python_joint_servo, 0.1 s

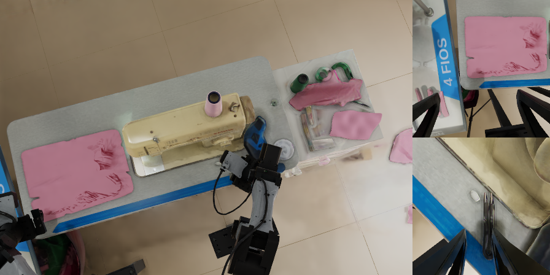R joints -37 73 29 -39 -29 -77, 199 -277 30, 38 32 -87, 67 -75 2, 36. L joints 28 77 78 -72 13 31, 268 331 222, 39 -4 -92, -10 -100 1, 98. Camera 95 -140 1487, 16 -6 -99, -36 -93 0
right.servo_j([-0.641, 1.268, 0.504, -0.681, -0.504, -1.342])
right.gripper.move(0.036)
left.servo_j([0.492, 1.345, 1.367, -1.253, 0.230, 0.549])
left.gripper.move(0.098)

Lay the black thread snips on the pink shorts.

right.servo_j([-0.638, 1.317, 0.469, -0.552, -0.489, -1.308])
right.gripper.move(0.035)
